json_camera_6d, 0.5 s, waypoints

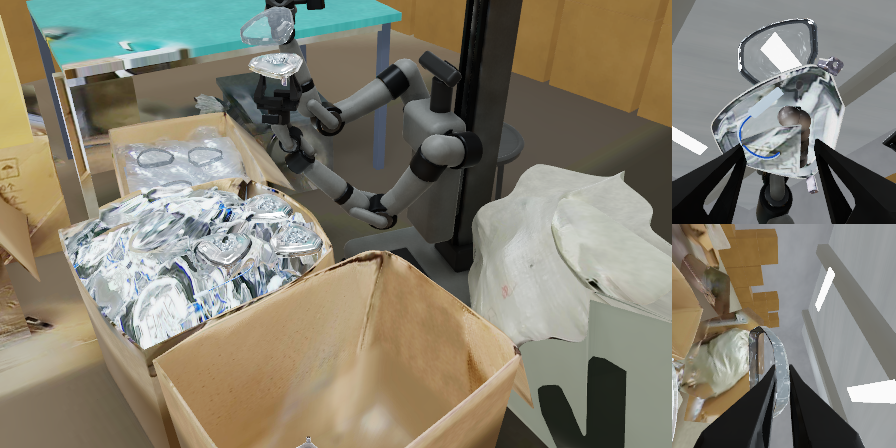R -128 -498 1518, 10 43 -90, -9 -89 -44, 13. L -146 -378 1620, 0 -83 -56, 99 7 -10, 67. Camera 1514, 0 -83 -56
{"right": {"position": [-0.128, -0.498, 1.518], "rotation": [0.991, -0.126, 0.050, -0.092, -0.895, -0.437], "gripper": 0.013}, "left": {"position": [-0.146, -0.378, 1.620], "rotation": [-0.120, 0.560, -0.820, 0.993, 0.072, -0.097], "gripper": 0.067}}

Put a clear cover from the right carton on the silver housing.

{"right": {"position": [-0.108, -0.493, 1.577], "rotation": [0.998, 0.055, -0.037, 0.036, -0.913, -0.406], "gripper": 0.000}, "left": {"position": [-0.146, -0.378, 1.620], "rotation": [-0.120, 0.561, -0.819, 0.993, 0.072, -0.096], "gripper": 0.027}}
